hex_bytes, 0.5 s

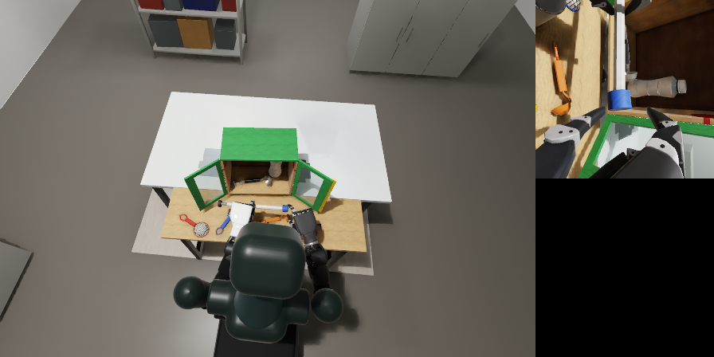R 114 1073 446, -40 50 77, -1 -84 55, 46, tips 22 63 204, 17 127 203, 3 69 135, -20 76 137, -43 84 138. L -35 1106 482, 45 55 70, 1 -79 61, 15, tips 7 93 183, 9 131 179, 20 97 133, 42 104 129, 65 111 125. Camera 1277, 2 87 49, 100 -2 0

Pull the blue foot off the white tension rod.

7DE7E88847F07AD7EF7678008008008008008008008008008008008008008008008067FB7FF8057F7803FFF800800800800800800800800800800800800800800800
